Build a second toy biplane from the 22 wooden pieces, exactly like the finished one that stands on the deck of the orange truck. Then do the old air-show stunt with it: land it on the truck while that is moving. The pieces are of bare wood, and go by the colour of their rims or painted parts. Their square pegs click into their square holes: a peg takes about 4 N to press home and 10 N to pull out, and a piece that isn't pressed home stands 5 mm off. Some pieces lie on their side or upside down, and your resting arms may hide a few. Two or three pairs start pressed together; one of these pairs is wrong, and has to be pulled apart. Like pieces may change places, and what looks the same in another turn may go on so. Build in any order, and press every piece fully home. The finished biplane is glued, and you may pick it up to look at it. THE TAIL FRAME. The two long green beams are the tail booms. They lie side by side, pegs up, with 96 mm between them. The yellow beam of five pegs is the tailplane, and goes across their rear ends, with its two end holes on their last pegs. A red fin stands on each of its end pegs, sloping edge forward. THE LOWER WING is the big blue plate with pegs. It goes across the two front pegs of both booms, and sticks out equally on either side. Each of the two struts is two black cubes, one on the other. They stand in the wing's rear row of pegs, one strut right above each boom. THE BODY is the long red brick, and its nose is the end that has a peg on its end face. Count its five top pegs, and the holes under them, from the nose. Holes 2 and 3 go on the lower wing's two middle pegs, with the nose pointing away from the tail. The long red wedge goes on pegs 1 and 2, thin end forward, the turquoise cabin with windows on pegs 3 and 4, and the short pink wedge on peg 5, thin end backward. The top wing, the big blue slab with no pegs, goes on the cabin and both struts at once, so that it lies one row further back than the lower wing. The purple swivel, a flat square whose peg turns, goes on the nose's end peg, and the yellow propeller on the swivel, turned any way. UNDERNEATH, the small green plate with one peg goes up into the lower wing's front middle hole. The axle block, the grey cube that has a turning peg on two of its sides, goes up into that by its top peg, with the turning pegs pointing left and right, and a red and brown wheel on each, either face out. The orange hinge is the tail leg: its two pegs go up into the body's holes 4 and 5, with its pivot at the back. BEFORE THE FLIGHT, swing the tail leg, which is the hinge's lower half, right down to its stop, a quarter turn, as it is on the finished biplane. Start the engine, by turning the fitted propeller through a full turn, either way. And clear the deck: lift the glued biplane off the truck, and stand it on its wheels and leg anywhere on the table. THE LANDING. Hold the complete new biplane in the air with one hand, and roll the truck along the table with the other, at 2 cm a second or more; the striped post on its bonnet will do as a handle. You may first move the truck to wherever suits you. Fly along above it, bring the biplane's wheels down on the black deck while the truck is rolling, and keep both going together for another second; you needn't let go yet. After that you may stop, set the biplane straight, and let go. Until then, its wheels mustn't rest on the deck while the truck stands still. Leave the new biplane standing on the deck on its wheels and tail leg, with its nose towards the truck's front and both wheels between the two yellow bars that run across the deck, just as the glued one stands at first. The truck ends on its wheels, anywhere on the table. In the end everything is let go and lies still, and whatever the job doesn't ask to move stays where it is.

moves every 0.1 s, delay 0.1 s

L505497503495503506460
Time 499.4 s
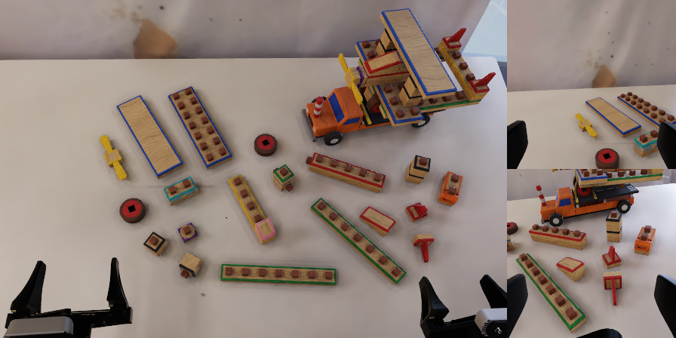C561 R580673294488534593599512509100 L433657298493504600599511506100

L510494507490506513460
L520489515482513524461
L527487521476519533481
L532489526475523539493
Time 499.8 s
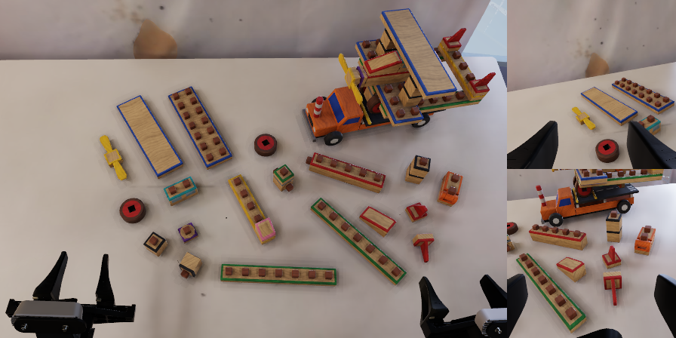C561 R580673294488534593599512509100 L437655301501518598596526495050

L534493528475525541500
L537499529477527541500
L539503530478529541500
L543509529480532540500
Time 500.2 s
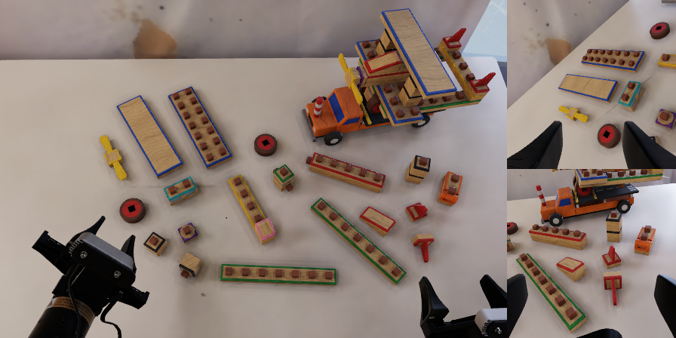C561 R580673294488534593599512509100 L448652310512548587569559457046

L547512528481533538500
L551518525482534537500
L553521523483535537500
L555527519484536537500
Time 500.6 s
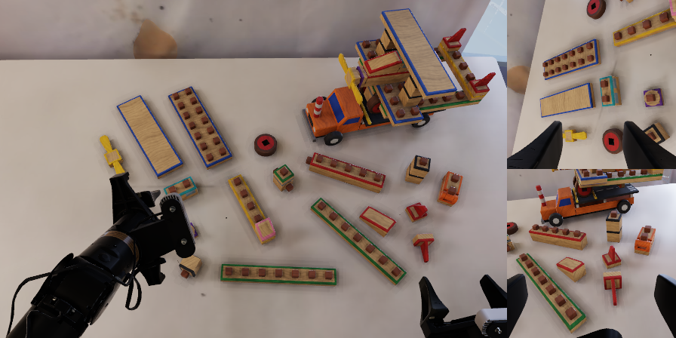C561 R580673294488534593599512509100 L464657320515573567517565426046

L556532516485537537500
L557536510486538536500
L558539506486539536500
L557544499486539536500
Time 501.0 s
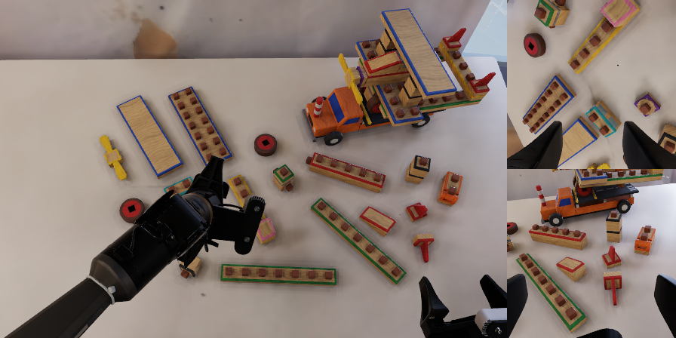C561 R580673294488534593599512509100 L484668326507588547459545421046

L556547494487540535500
L547549491488536531500
L539549489489532527500
L523539493493521518500
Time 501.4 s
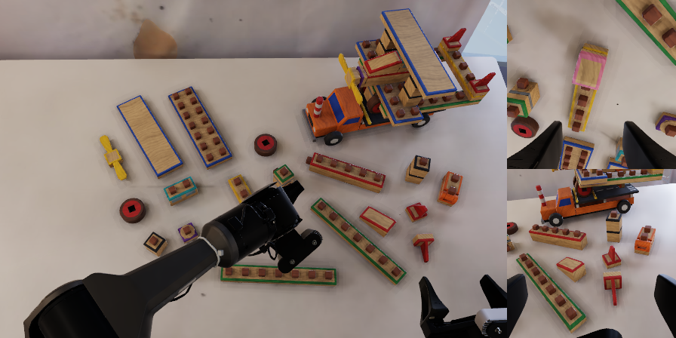C561 R580673294488534593599512509100 L503684325491594533418512444046

L510529497496512511500
L502515500499505505500
L501506501500502502500
L501501501
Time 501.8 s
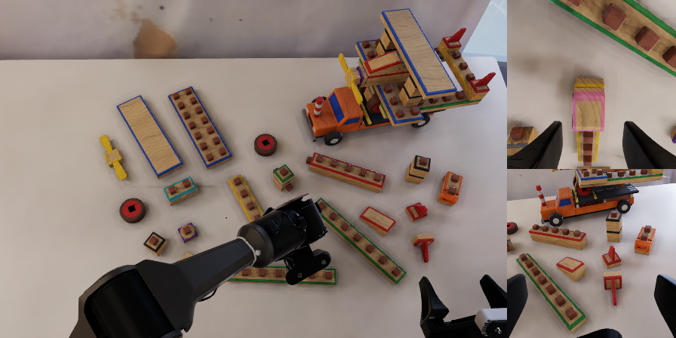C561 R580673294488534593599512509100 L506694323484594529411499455046

hold
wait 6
L501510503
L500519507
L499525509
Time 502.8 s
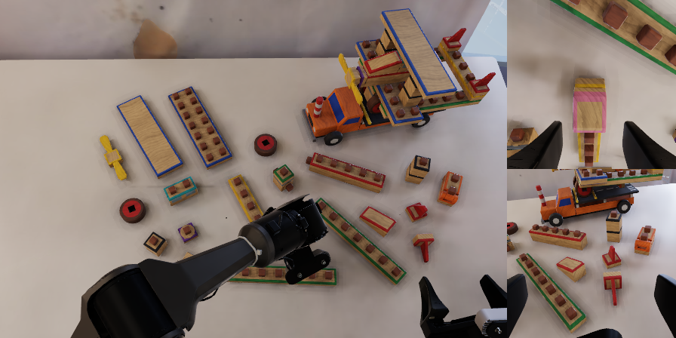C561 R580673294488534593599512509100 L507695324484594530410498456046

L496527509
L493524508
L492520506
L493514504
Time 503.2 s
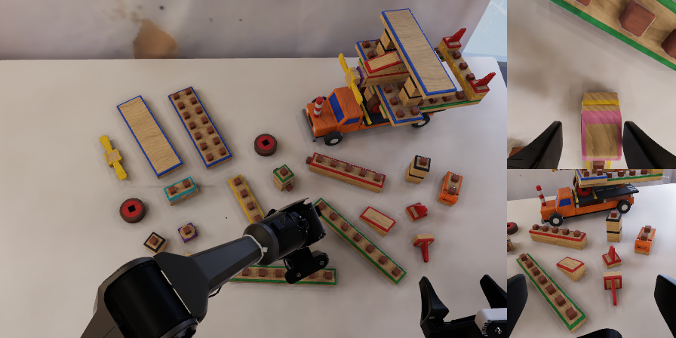C561 R580673294488534593599512509100 L508703327485594530409499458046

L493510503
L494506501
L494504500
L494504500
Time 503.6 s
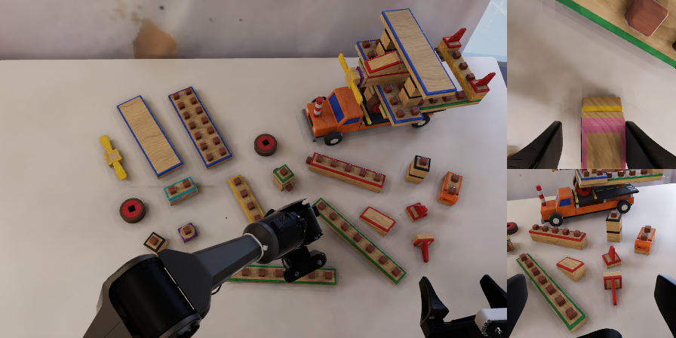C561 R580673294488534593599512509100 L507705328485594531409499458046

L494504500
L494504499
L495503499
L497502500
hold
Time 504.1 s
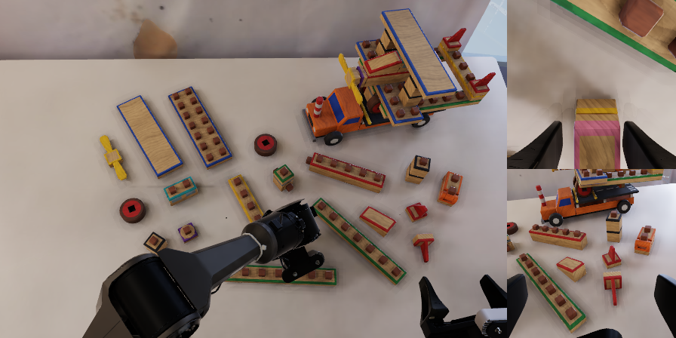C561 R580673294488534593599512509100 L506706327484594530410498457046

hold
hold
hold
R505486505505501495460 L500500500500500499460
R509473510510503490460 L500500500500500499460
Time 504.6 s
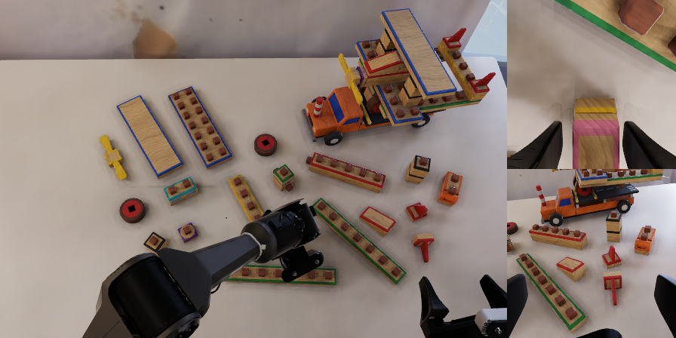C561 R580673294488534593599512509093 L506706328484594530410498456039

R508445518519501479465 L500486502502499498469
R505422524526499471483 L500472505503498497470
R500408527531498464494 L501455522515492486470
R496404527532498461500 L502441538526486475470
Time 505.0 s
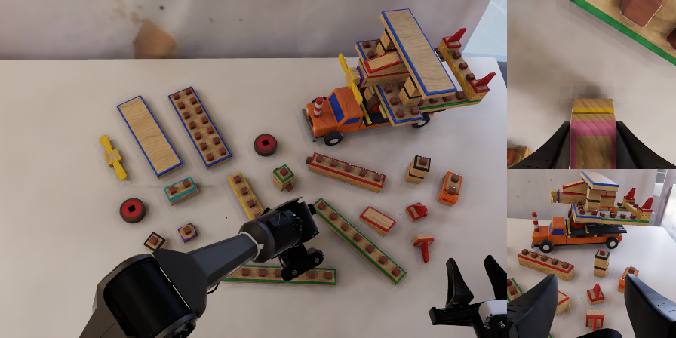C561 R582658300493518598599490509051 L506702329486594532411502455031

R480410526532492459500 L506432542531484463490
R465416525531487457500 L510428539531486456490
R449440519524479461500 L516427520524492450490
R453469511514478472500 L515448508515497464490
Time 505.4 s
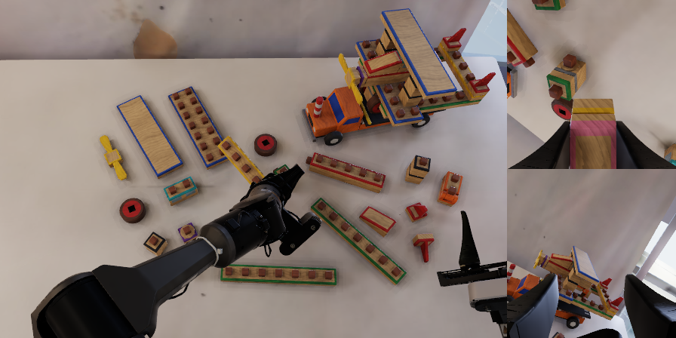C561 R575631308485489598584446506051 L506683341511580559429548448031

R438489508506470472500 L517447497511501462490
R430515501496461472500 L518443478506506457490
R425533494489454470500 L520435461501510448490
R437554479479452473500 L519434445497515448490
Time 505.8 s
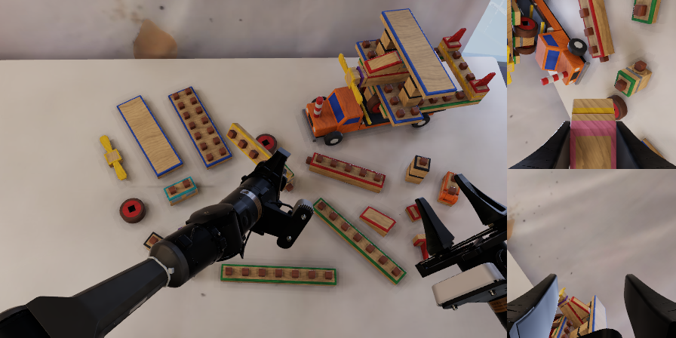C561 R556628311449493586555421526051 L510667339543560568458579455031

R452567469472453474500 L517437435493518451490
R457552460477458482500 L511451425487521459490
R456532456484462491500 L508463419483523465490
R462512464491473498500 L503475421481523474490
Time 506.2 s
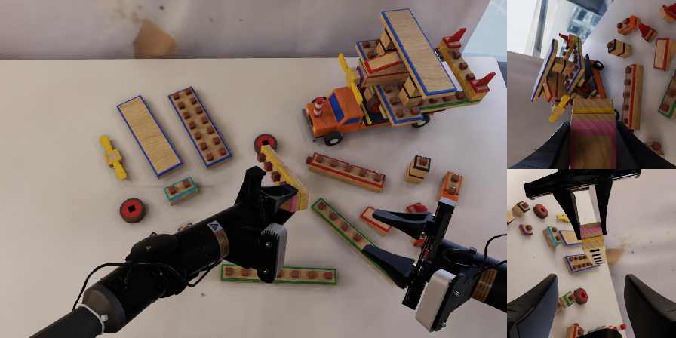C561 R539646301416528547509423564051 L515650318578534552495587451031

R471501475495482502500 L500483426481522480490
R485498488498492502500 L499488444485517487490
R493498496499497502500 L498490459489512491490
R497498501 L499491478494506494490
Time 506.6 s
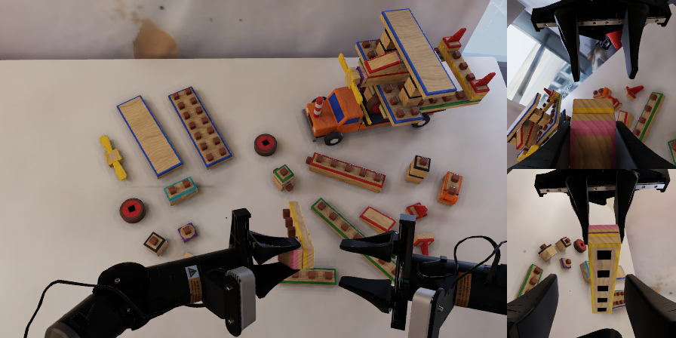C561 R530648292409531527495427568051 L515646296593525528499576435031

R499498502 L500492490498503496490
R499499502 L501492496500501497490
R499499502 L501492498
L500492498
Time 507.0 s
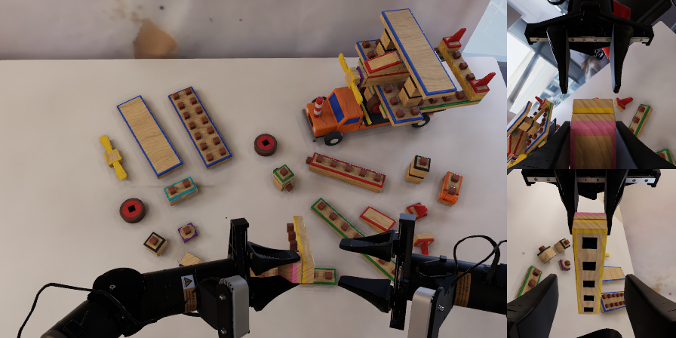C561 R530647292408530527496427568051 L515646293594523524499573432031

L500493498
L501494499
L501495500
L500497500
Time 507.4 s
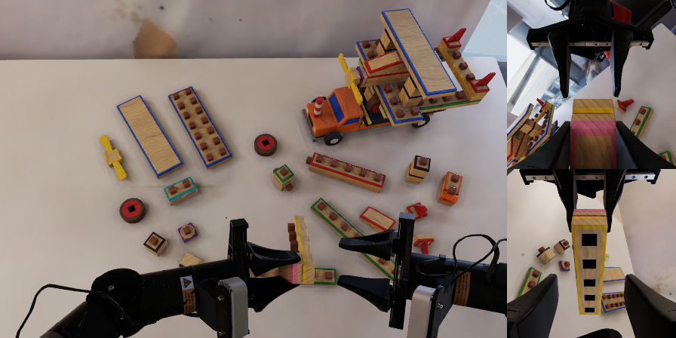C561 R530647293408530527497428569051 L515645292595522524499574433031

L500497500
L500498500
L500499501
hold
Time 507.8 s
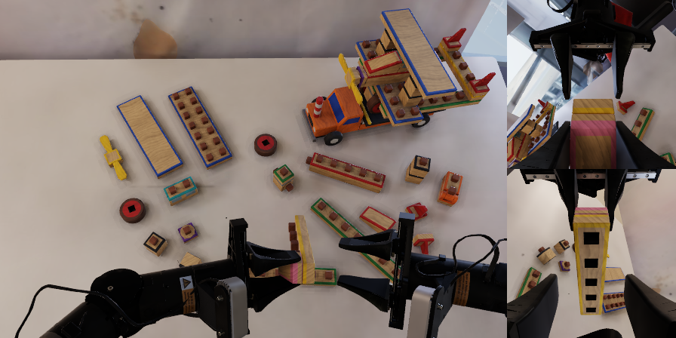C561 R530647293408530527497428569051 L515645292595522524500574433031

hold
R490503503500499500500
R480505506500497500500
R475507509
R474507510
R479507509
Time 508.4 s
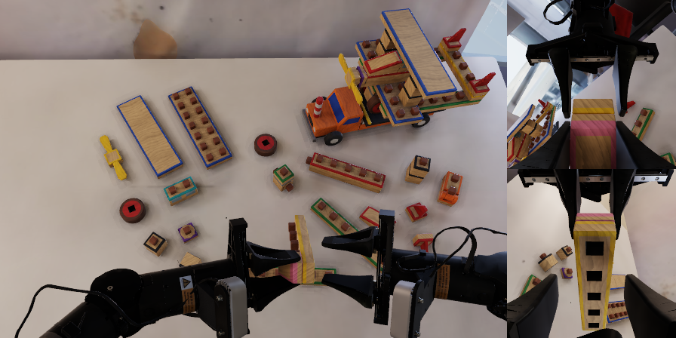C561 R523649294407530523494429570051 L515644292595521524500574433031

R483505508
R489503506
R493502504
R497500502
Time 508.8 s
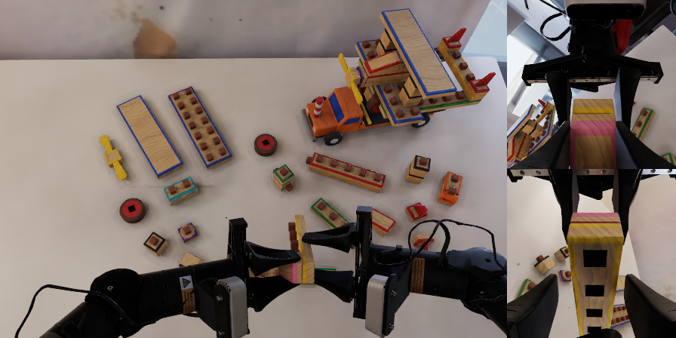C561 R518651296408530523494428570051 L515644292595521524500574433031

hold
hold
hold
hold
R500500501500500500460
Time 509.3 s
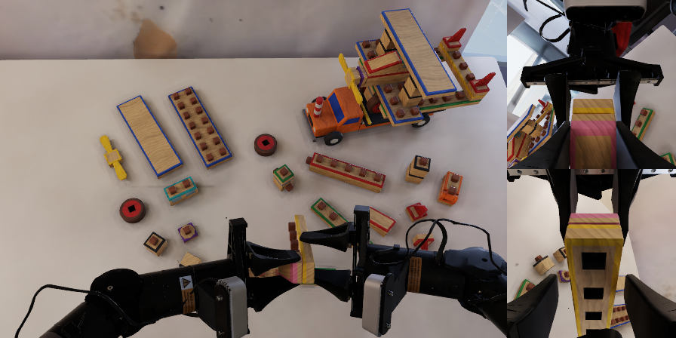C561 R517651296408530524494428569051 L515644292595521524500574433031

R500500500500500500460
R500500500500500500463
R500501500500500500469
R500501500500500500469
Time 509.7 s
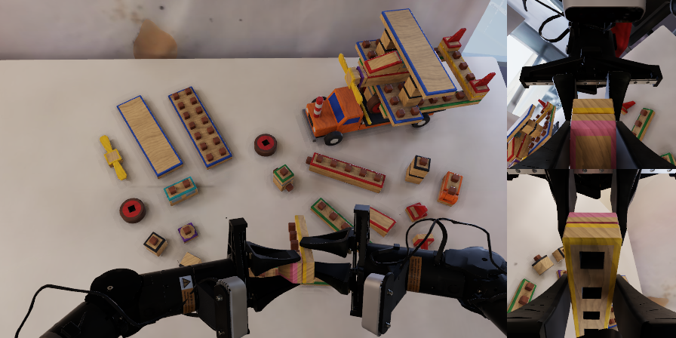C561 R517651297408530524494428569031 L515644292595521524500574433031

R500501499500500500469
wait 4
R502503502499502499490 L498504503499498501490
R504504505499503498490 L495507507499496503490
R506506507500504498490 L492510510499494504490
R508507509500506497490 L490514513499492505490
R509507510500506497490 L488515515499491506490
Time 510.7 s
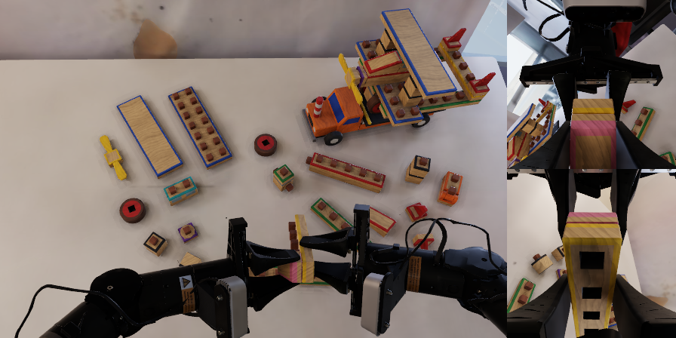C561 R517651297408530525495428569031 L515645293595522524500574433031

R511508511500506497490 L486517516499491506490
R512508510500506497490 L485518516499490506490
R514508511500506497490 L483519518499490507490
R516508511500507496490 L481520518499489507490
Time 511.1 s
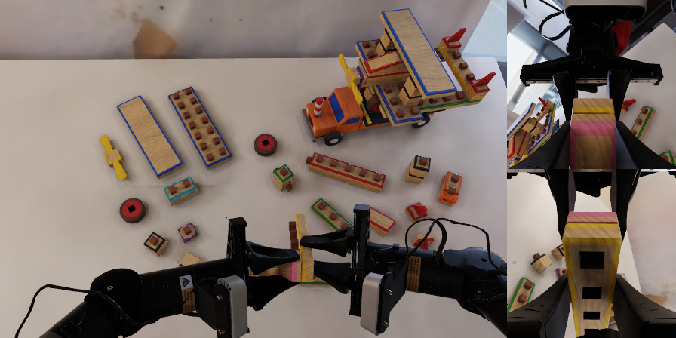C561 R517652297408531525495428569031 L514645293594522525500574433031

R517508511500507496490 L480520519499489507490
R510503503 L486514507499495505490
R508499501 L489509500499498503490
R506495496500498501490 L493503493499502501490
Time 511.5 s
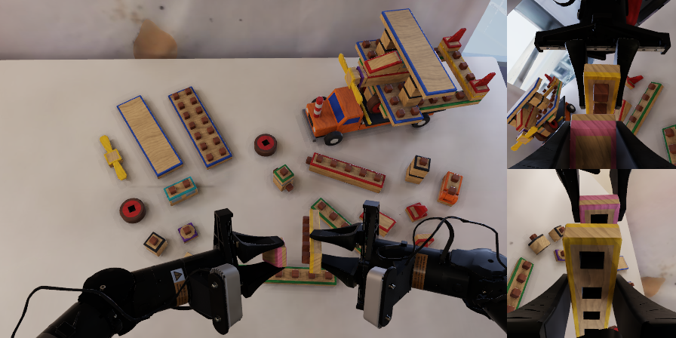C561 R522655301412535532497428569031 L509648299590527535504574433031

R504492491500495503490 L497498487499505498490
R502490487500493504490 L500494483499508497490
R501490486500493504490 L500493481499509496490
R500491488500494503490 L500494484499507497490
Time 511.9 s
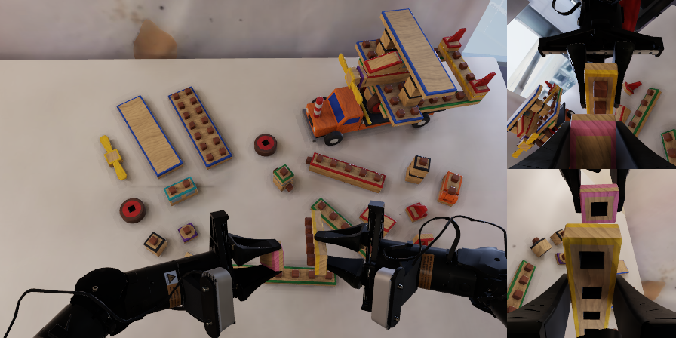C561 R523653299410533528496428570031 L509646296592524530503574433031

R500492489500495502490 L501495486499506497490
R501494493500497501490 L500499491499503499490
R501495495 L500502495
R501496497 L499503497
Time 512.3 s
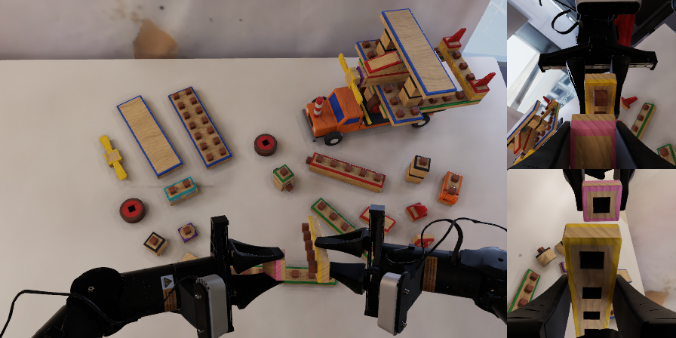C561 R523652297408531524494429570031 L509643293595520524501574433031

R501496498 L499504497
R501496498 L499504498
R501496498 L499504498
R501496499 L499504498
R500497499 L499504498
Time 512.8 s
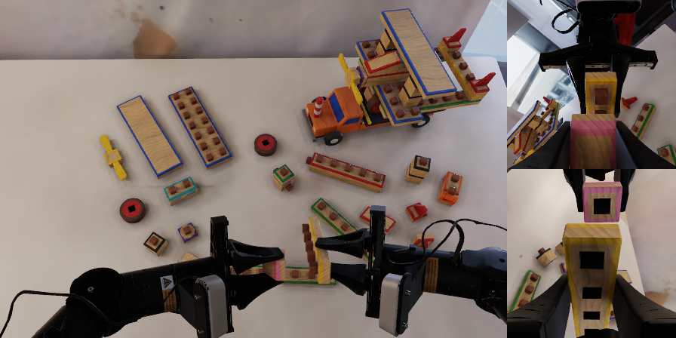C561 R523652296408531524494429570031 L509643293595520524501574433031

R500498500 L499504499
L499503500
hold
hold
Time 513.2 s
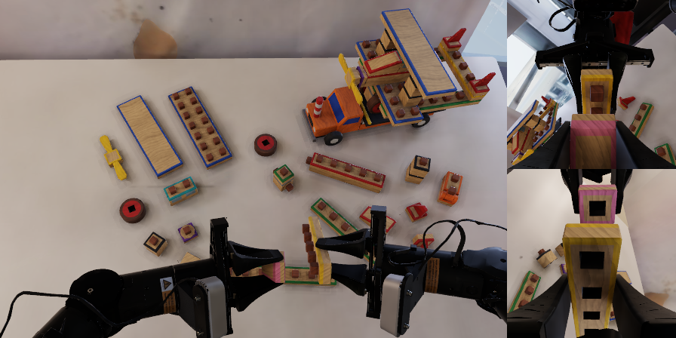C561 R523651296408531524494429570031 L509644292595521524501574433031

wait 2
L500486503
L500472505501498500490
L495469534506487500490
L490474561511476500490
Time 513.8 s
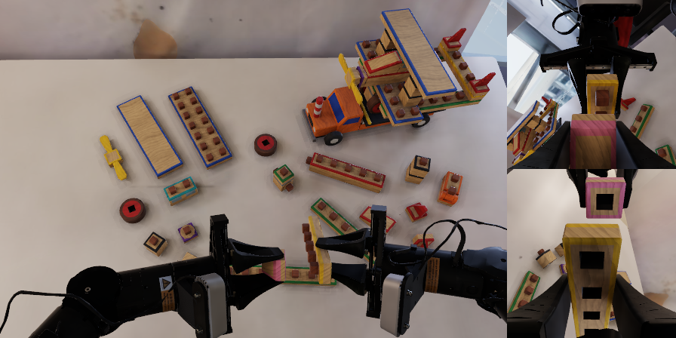C561 R523651296408531524494428570031 L509640293594521525501574433031

L481493579512468505490
L473507586511464509490
L465527579505465517490
L460539569500466522490
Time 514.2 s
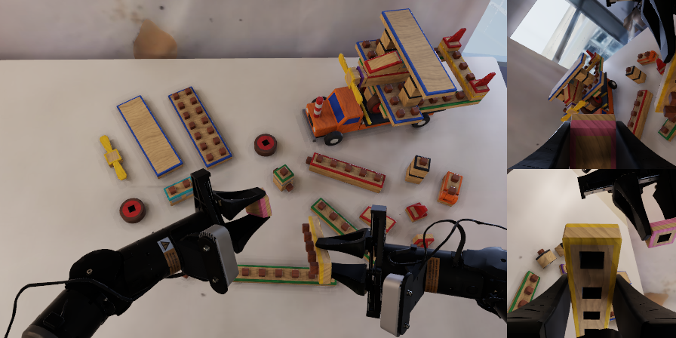C561 R523651296408531524494428570031 L501639317578523558516582445031

L456550554494470526490
L452558542490472529490
L446561529486474532490
L442560520484476534490
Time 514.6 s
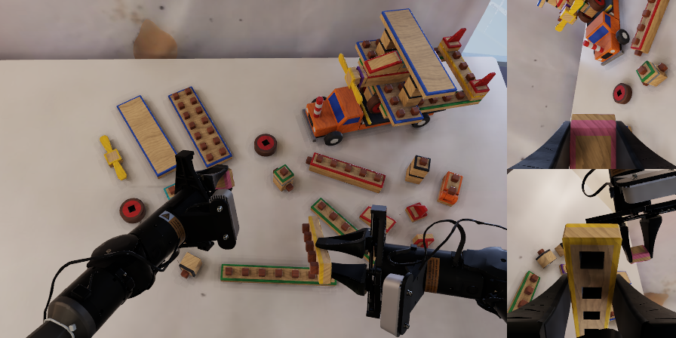C561 R523651296408531524494428570031 L485658334543548577510582443031

L442560503479480535490
L444561488474483535490
L452560468467489534490
L458557454462493532490
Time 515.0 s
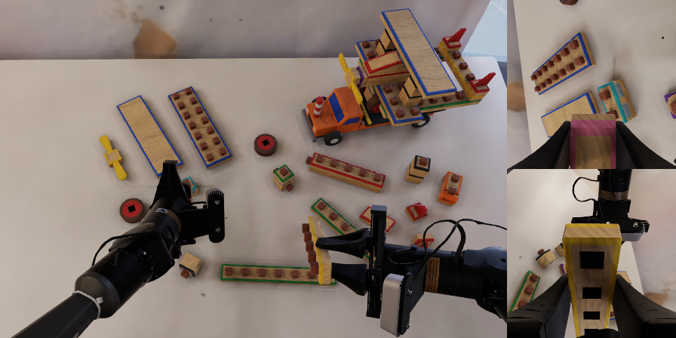C561 R523651296408531524494428570031 L465679334501575566495566425031

L467550438456499527490
L474543429452502523490
L484544440460503517490
L490548454470503512490
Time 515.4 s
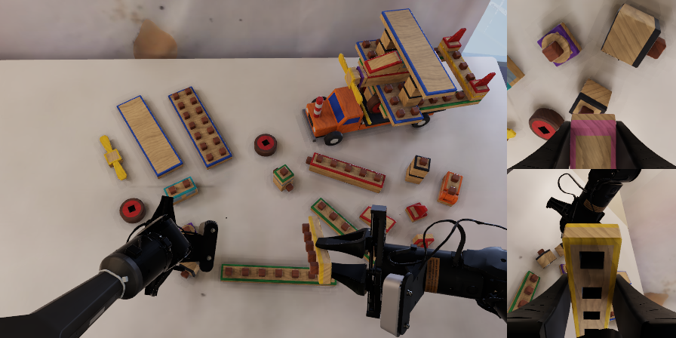C561 R523651296408531524494428570031 L453696314473593524485520403031

L496541476484503506490
L499533488492502503490
L502520496497502500490
L503510499
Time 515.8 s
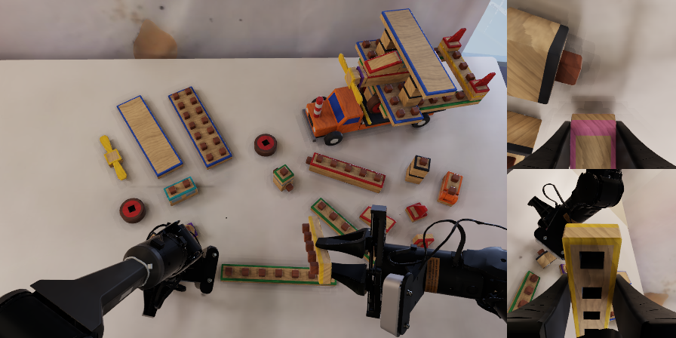C561 R523651296408531524494428570031 L451708305466594505483500401031

L501504499
L500503499
L500503499
L501503500
L500502500
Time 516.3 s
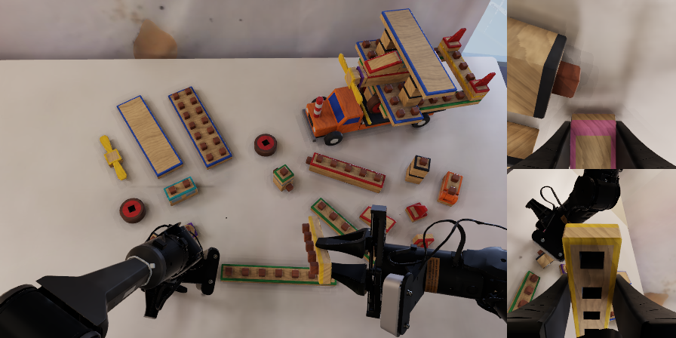C561 R523651296408531524494428570031 L451709305467594505483500401031

hold
hold
hold
R504499514506505499490 L500500500500501501515
R509499527511510498490 L500500500500501501515
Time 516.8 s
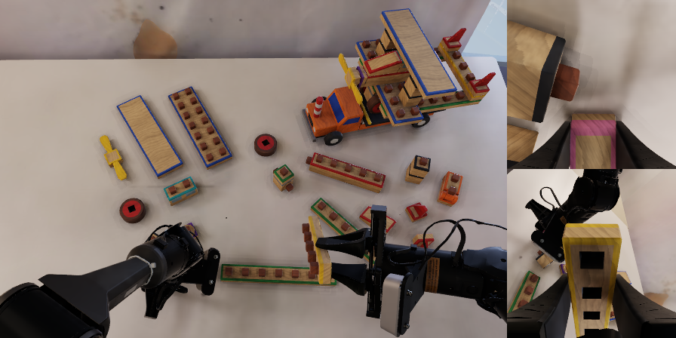C561 R523651296408531524494428569031 L451710305467594505483499402031

R522501550519520494490 L505486499501499500512
R532504568523529490490 L509472498
R545511573523533484490 L502462501507481490500
R554517570520535480490 L495458504512465481500
